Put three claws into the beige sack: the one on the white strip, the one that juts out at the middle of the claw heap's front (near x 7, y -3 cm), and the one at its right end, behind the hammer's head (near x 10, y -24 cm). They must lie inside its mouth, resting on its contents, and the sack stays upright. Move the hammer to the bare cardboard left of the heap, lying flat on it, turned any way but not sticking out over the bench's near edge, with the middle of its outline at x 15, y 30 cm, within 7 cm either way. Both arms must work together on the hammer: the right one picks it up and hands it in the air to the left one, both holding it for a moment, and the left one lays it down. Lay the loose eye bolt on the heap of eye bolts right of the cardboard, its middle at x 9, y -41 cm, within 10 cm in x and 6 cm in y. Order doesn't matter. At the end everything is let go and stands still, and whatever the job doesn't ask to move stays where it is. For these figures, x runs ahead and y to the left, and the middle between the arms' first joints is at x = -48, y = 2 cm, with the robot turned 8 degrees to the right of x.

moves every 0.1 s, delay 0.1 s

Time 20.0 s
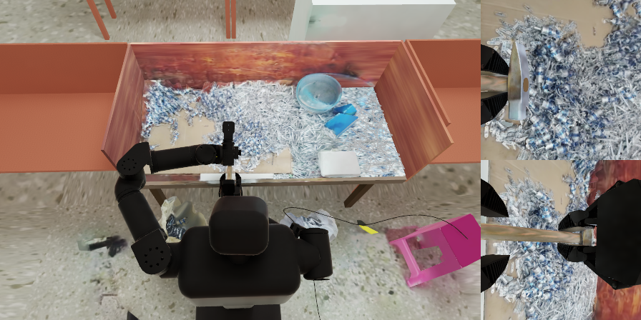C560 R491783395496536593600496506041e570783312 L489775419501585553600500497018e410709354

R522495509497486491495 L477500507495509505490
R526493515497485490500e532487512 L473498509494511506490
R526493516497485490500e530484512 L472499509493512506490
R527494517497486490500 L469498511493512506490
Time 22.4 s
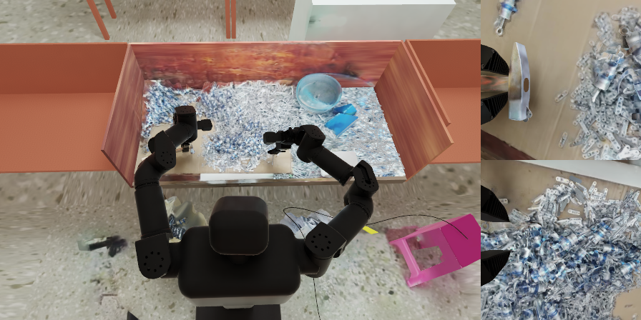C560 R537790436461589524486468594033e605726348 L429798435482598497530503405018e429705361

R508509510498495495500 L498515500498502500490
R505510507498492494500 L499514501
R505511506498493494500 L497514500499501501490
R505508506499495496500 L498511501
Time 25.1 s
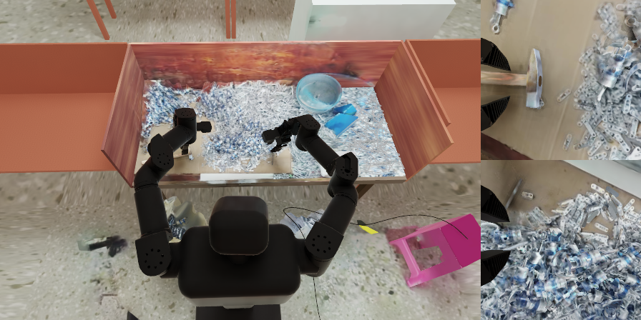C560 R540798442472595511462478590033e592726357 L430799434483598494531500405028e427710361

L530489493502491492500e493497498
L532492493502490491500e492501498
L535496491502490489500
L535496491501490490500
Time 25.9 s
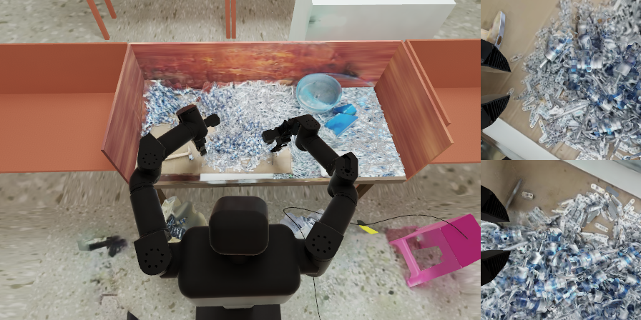C560 R540798442472595511462478590033e592726357 L455793429510600499557494418027e424709360

L534496492501490490500
L534498494501490490500
L533501497501489490500
L530504499501490491500
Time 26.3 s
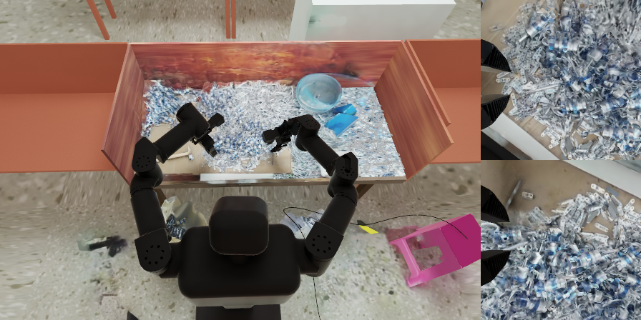C560 R540798442472595511462478590033e592726357 L469792426522597504568488428027e423714359

L521504498500494494500
L517504500500495495500e500502500
L516504502501495495500e499499500
L509504504501495497500
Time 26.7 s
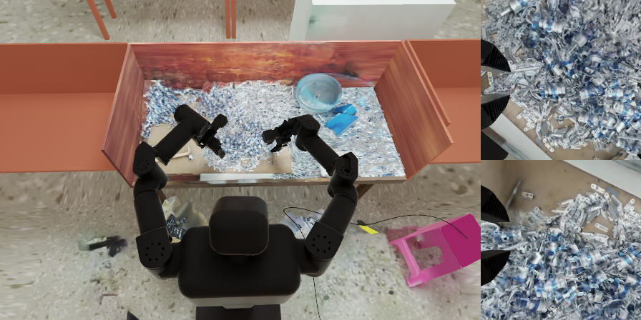C560 R540798442472595511462478590033e592726357 L478793426531595507573481435027e424719359

L508503502501496497500
L506503501500498498500
L506502501500498498500
L506502502501497498500e498496500
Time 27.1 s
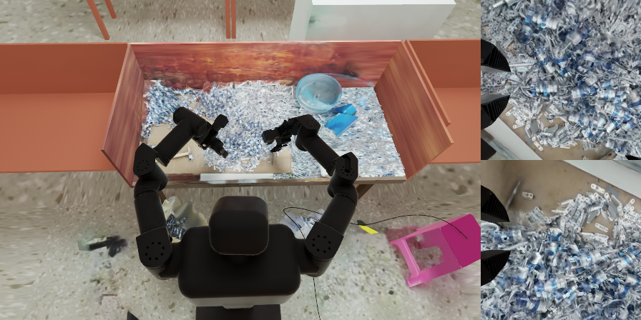C560 R540798442472595511462478590033e592726357 L481795427534594510576479438027e424720359

L508502501500497497500e497495500
L501503502
L504502502501498499500
L504501501
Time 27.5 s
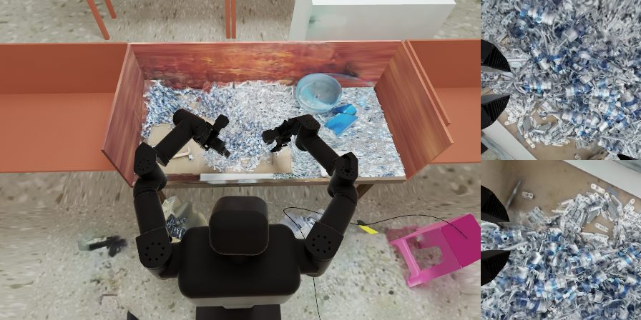C560 R540798442472595511462478590033e592726357 L484795427536593512577477441027e423720359

L501501499
L500500500
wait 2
R498506501 L502505502500503500500
R496512502 L504510503500506500500
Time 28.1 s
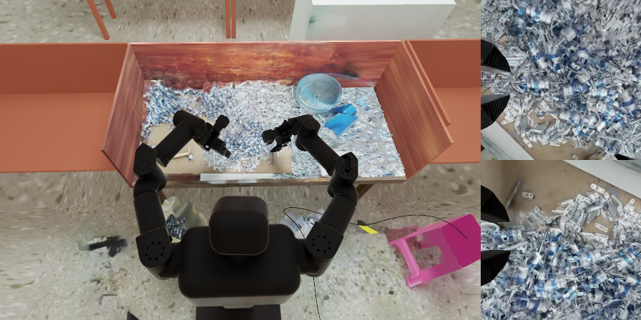C560 R540798442472595511462478590033e591726357 L485796428537592512577477440027e424721359

R494519502501499500500 L505515503500506501500
R494522502 L504517504500504501500
R495519501 L504516503
R496515500 L503514501
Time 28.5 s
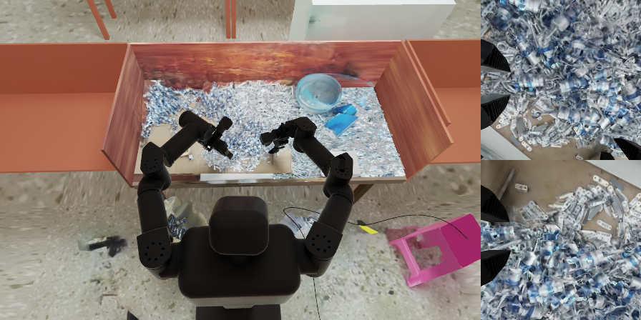C560 R538805443472595512462477589033e588729358 L487801429538592509572477435027e428721360

R499509500500500500468 L501508500499500500474
R500504499499500500468 L500503500499500500474
R500501500500500500477 L499501501500500500483
R499502499500500500484
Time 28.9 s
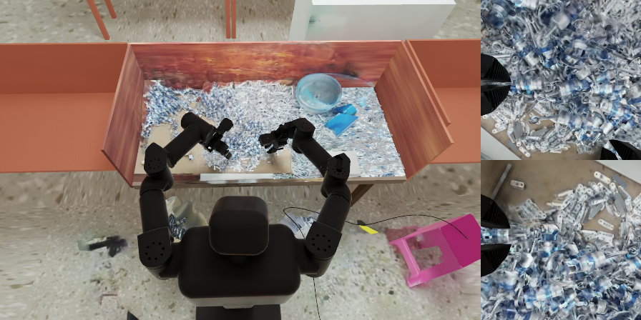C560 R537807444472595512462477590018e586730359 L488804429538592509573476435002e430722361

R499503499500500500484
R500503499500500500484
R502495500 L499492497
R504487501 L497484494
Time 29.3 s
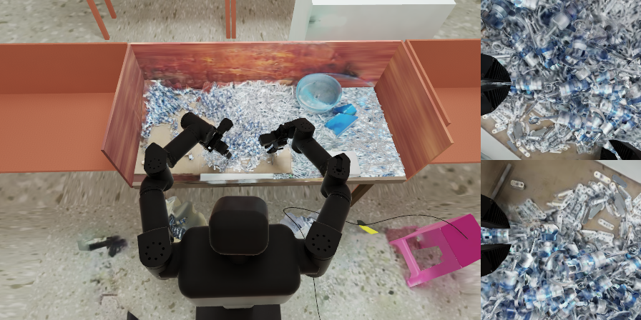C560 R537807444472595512462478590018e587729359 L488804429538592509573477435002e429722360

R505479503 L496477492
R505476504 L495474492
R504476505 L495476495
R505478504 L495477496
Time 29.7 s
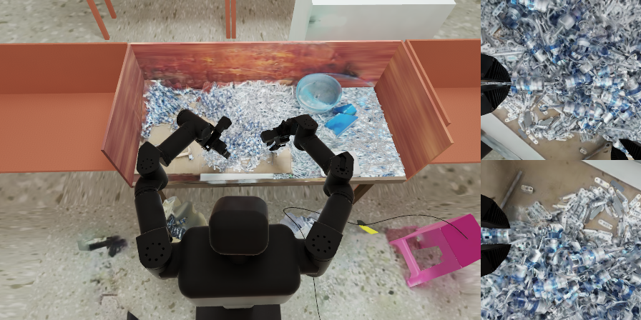C560 R540800444473596511461478590018e588727358 L486797426538592508572476435002e425719360

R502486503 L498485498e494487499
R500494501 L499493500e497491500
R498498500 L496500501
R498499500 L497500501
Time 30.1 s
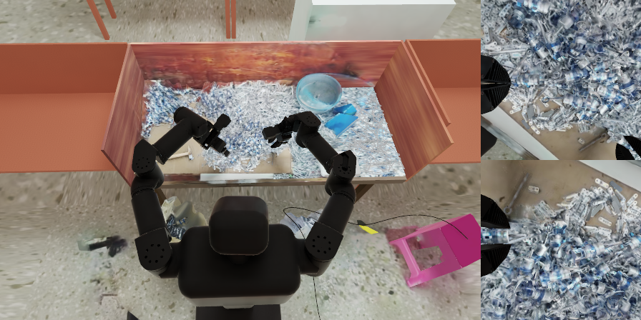C560 R541796445473595512462478590018e589725358 L486792425539592508572476435000e422716359

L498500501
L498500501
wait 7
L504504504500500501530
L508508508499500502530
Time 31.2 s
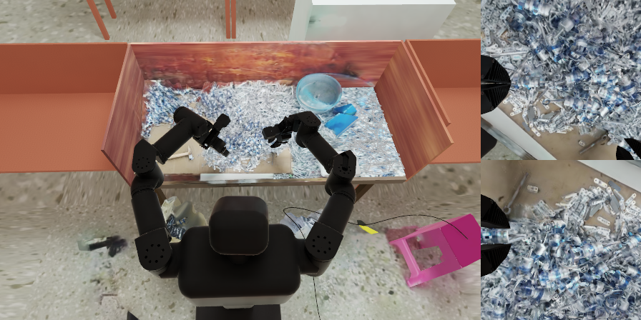C560 R541796445472595512462478590018e589725358 L485792426538592509572476435002e424716360

L512512509499500502525
L512514512499499502509
L511516509
L509518506
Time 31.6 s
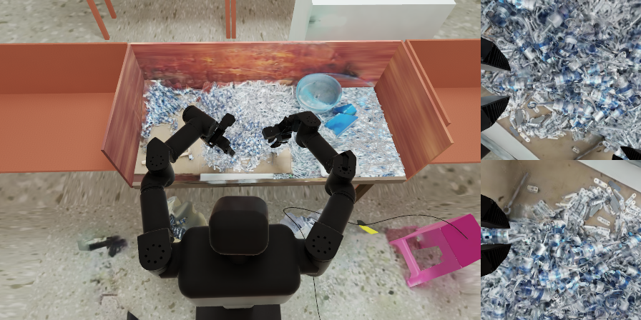C560 R541795445472595512462478590018e589725358 L490796429535593507573477435030e433716362

L506520503
L506520501
L505517500
L504514500
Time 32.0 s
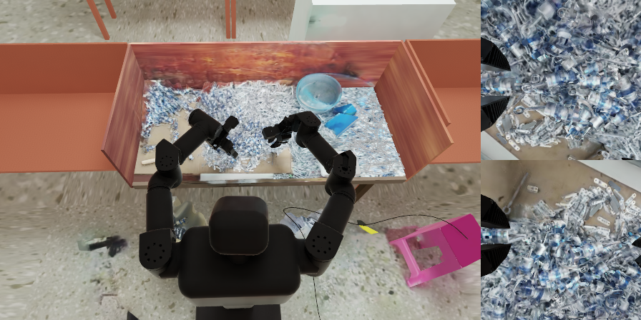C560 R541795445472595512462478590018e589725358 L493803431535593507573478436030e439719362

L503508499499500500470
L501504499499500500470
L500501500500500500480
L499501500500500500484
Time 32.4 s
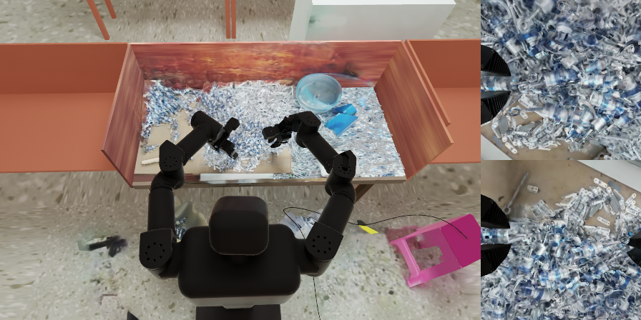C560 R541795445472595512462478590018e589725358 L494806431535593506573477436017e441721362

L499501500500499500484
L499501500500499500484
L499500497
L500500494
